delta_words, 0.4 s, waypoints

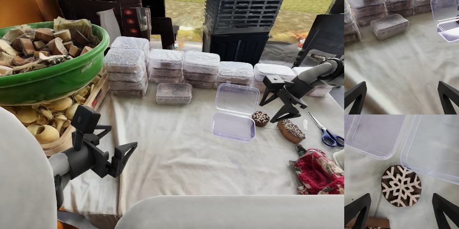R 319 406 409, -47 88 -3, -8 -1 100, 77. L -134 342 257, 52 37 77, 82 2 -57, 89. Base. Camera 455, -1 71 70, 100 1 0

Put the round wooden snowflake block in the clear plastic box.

R left 12 down 25 near 1 tipaway 0 close 1 L right 0 tipaway 0 B500500500
